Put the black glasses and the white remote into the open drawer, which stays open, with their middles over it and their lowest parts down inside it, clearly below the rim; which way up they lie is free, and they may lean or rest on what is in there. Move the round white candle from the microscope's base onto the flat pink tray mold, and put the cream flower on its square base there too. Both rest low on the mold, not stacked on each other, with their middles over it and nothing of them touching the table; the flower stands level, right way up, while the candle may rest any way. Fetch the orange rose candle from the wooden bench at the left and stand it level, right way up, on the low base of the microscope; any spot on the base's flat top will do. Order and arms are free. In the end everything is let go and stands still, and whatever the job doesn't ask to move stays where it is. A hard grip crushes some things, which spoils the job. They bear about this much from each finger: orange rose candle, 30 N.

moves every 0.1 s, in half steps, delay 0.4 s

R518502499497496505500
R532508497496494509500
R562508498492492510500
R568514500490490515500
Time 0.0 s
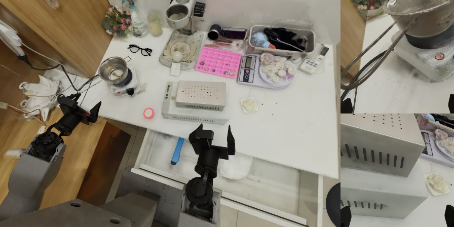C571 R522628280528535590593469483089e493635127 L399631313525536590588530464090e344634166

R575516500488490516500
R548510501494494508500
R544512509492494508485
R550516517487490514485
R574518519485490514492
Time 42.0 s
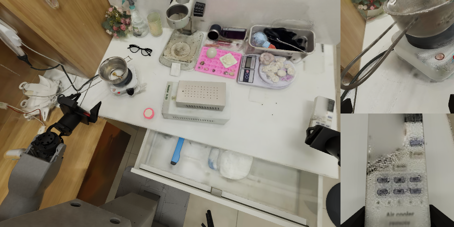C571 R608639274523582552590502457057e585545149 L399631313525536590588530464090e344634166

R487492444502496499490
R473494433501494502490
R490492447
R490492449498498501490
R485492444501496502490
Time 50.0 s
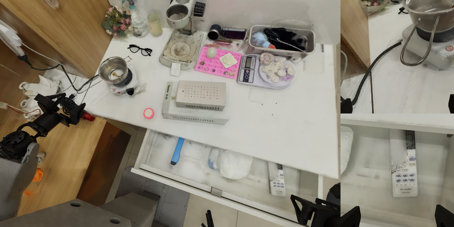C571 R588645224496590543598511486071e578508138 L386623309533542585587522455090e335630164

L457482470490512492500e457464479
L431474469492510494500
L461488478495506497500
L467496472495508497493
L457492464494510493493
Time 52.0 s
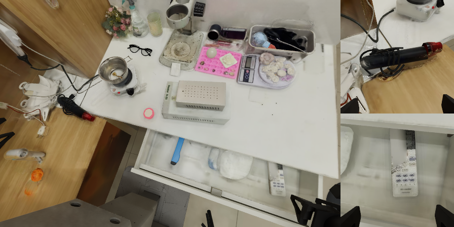C571 R588645224496590543598511486071e578508138 L341610278560550562572501430077e326611140

L473520447497508503500e547520491
L463524442497506503500
L475520461
L480524456495504505500e534508489
L483530445495508505500e544510486
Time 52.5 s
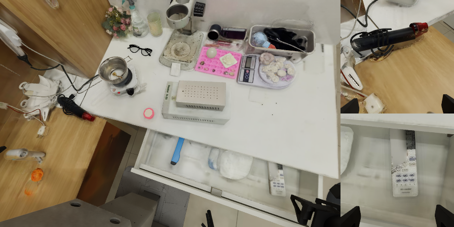C571 R588645224496590543598511486071e578508138 L333613267563553557567501425077e332612136

L481534439497506505500
L487526460
L489528453495504504500
L494532448495506505500
L493538444493504506500e533486470
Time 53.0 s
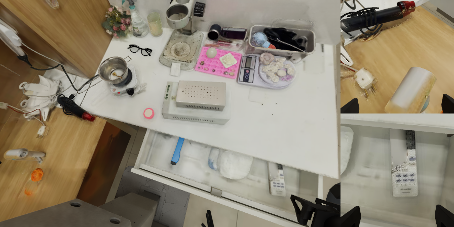C571 R588645224496590543598511486071e578508138 L327619255564556552562502421077e341614133

L495534450493504506500e533490476
L496526464
L498518471499502502500
L499518473497502503500
L500516477
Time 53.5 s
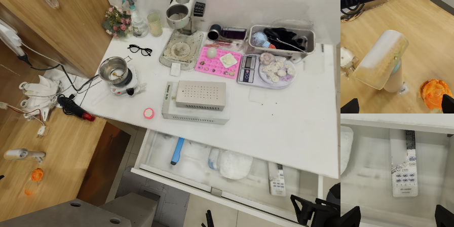C571 R588645224496590543598511486071e578508138 L326626243564561547558502419077e346610126

L499514482
L502512483499502502500
L502514483
L500512484
L500510485498502501500
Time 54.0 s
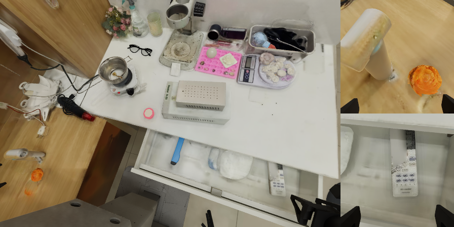C571 R588645224496590543598511486071e578508138 L325630238563563545557503418077e350609124

L501508489
L501504496
L501502498
hold
L499502498
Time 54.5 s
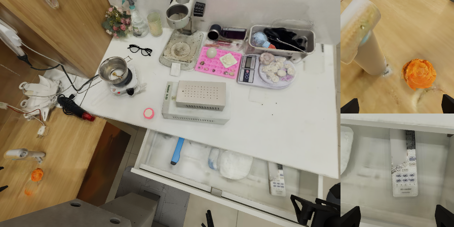C571 R588645224496590543598511486071e578508138 L325632235563564544555503417077e352608122

L499502498
hold
L512512497498500501500
L521524494
L540538493496500501500
L546544494497500503500
L540536495
L529530500498500501500
L522526504
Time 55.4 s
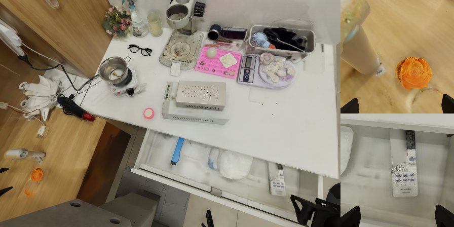C571 R588645224496590543598511486071e578508138 L328636234563565542555501416077e354607121

L519522507
L515518510
L511516511e501502502
L512512513e496500501
L506508507
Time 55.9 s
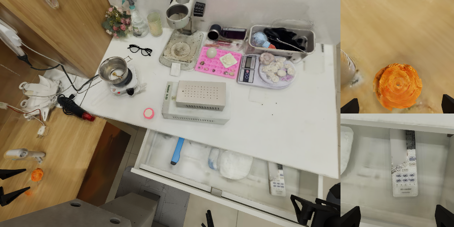C571 R588645224496590543598511486071e578508138 L336645233562568540554499416077e361608120

L502508506
L504510505
L504510507
L504508507
L504508507
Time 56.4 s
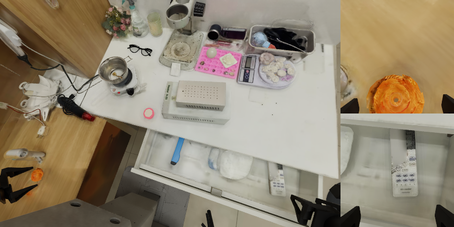C571 R588645224496590543598511486071e578508138 L340648235562567541555500416077e363609120

L504504507
L502500508
L498500507
L498500507
L499500504
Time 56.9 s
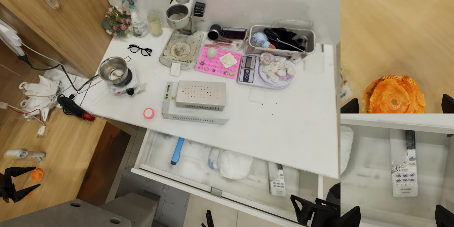C571 R588645224496590543598511486071e578508138 L341650235562567540554499416077e363609120

hold
hold
hold
L500500500500500500495
L500500500500500500495
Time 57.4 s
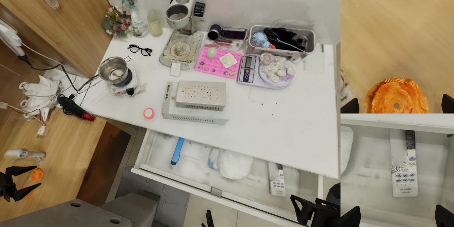C571 R588645224496590543598511486071e578508138 L341651236562567540555500416077e363609121

L500500500500500500492
L500500500500500500492
L500500500500500500492
L500500500500500500492
L500500500500500500492
L500500500500500500492
L500500500500500500492
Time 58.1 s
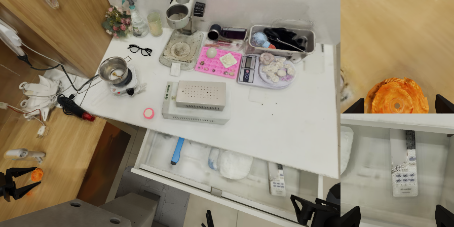C571 R588645224496590543598511486071e578508138 L341651236562567540555500416064e363609121

L500500500500500500492
L500500500500500500492
L500500500500500500492
L500500500500500500495
L500500500500500500495
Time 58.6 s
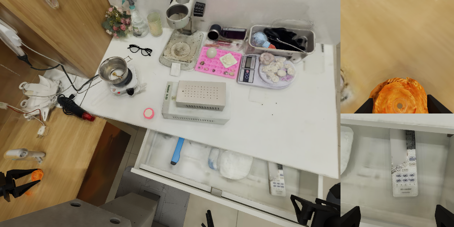C571 R588645224496590543598511486071e578508138 L341651236562567540555500416049e363609121

L500500500500500500506
hold
hold
hold
L502488499
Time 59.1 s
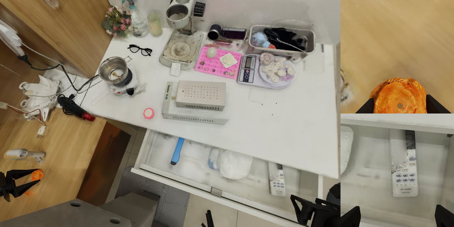C571 R588645224496590543598511486071e578508138 L341651236562567540555500416047e363609121

L502476499
L509448502503504497500
L516422504507506494500
L524400510508508492500
L529390515509510489500
L538388525510514491500e448494508
L542394534510516491500e438500517
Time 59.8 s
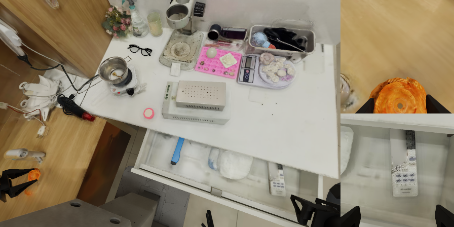C571 R588645224496590543598511486071e578508138 L342644236564565541554501416048e362609121

L552406548509518494500
L559418558507516496500
L559442565504514499500
L556462561502512501500
L549476559501510504500
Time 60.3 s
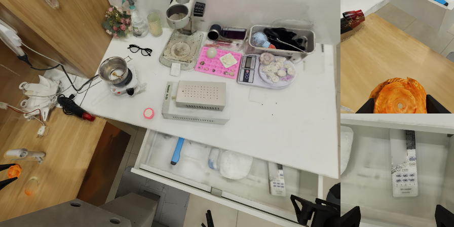C571 R588645224496590543598511486071e578508138 L350619242573556539546503411048e353609123

L531484539501508504500
L533488539502508506500
L538492548500508508500
L551492557500510508500e424508579
L532486543502508508500e438500561
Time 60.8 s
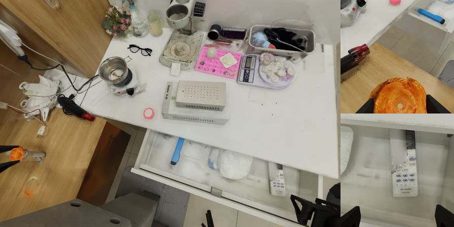C571 R588645224496590543598511486071e578508138 L363608256576556533538504407048e337615138

L531492539501508510500
L540496547501508512500
L551494559503510512500
L531490544505508509500
L528492542503508512500e443486580
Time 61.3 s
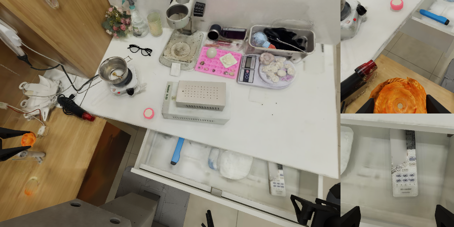C571 R588645224496590543598511486071e578508138 L371607267574560529532506406048e324618153

L538496548502508514500e437480596
L551496559503512518500e431478627
L535488551506508515500e452484604
L535486551506508515500e459482609
L539490554507510517500
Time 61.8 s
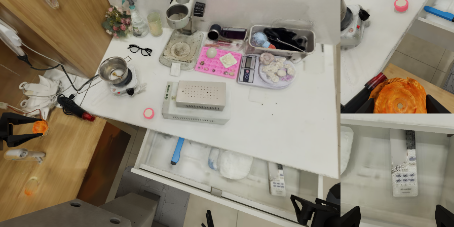C571 R588645224496590543598511486071e578508138 L381606277571566526526509404048e313619171

L547490560507512519500
L527484546508508514500
L530486548506508513500e482474600
L539492554504510515500
L550492563505512517500e495462634
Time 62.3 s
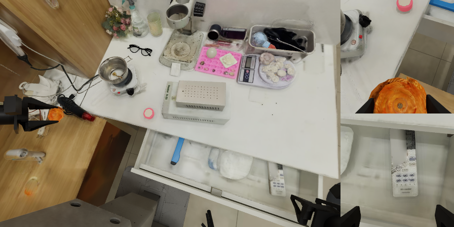C571 R588645224496590543598511486071e578508138 L392606288564574522517514402048e303615195

L534484557508508514500e496468609
L540484564509510516500e505466619
L550488569507512517500e516464628
L558488575507514519500e527464638
L548488568507510517500e528470617
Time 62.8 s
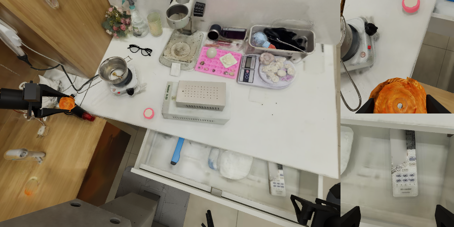C571 R588645224496590543598511486071e578508138 L400605297558579519508518402048e300609217

L556488576507512517500e541472626
L564490584505514517500e553472633
L573490592505516519500e565472640
L564490582504514515500e558474621
L574492588504516515500e569476624
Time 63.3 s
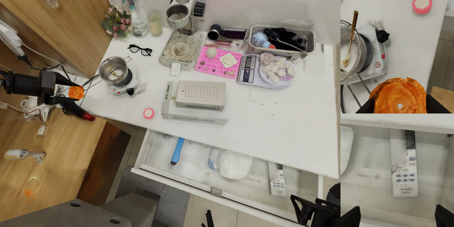C571 R588645224496590543598511486071e578508138 L407605306553583518500521402048e302606234

L583496593502518514500e582478625
L591500598501518512500e590480625
L579498584501516510500e576480606
L581500586500516506500e583482600
L586504586497516503500e588484594
